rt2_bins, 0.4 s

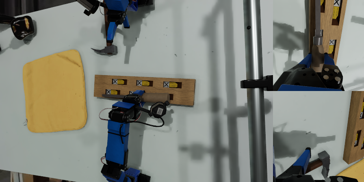R 24 -206 92, 9 42 -90, 6 90 43, 114. L -31 16 66, -3 -24 -97, 2 -97 24, 28. Camera -273 -21 699, 38 2 -93, -92 -3 -38

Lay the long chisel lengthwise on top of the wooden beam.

0 128 128 128 128 128 128 0 125 125 128 127 128 125 255
